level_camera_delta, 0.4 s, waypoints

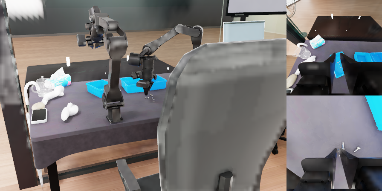R 19 481 1312, -5 100 1, 31 1 95, 6. L -265 242 1385, -29 64 71, 93 1 37, 12. Camera 521, 0 35 94, 100 0 0

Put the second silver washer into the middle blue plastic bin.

R440446638509540522497 L500500500500500500501
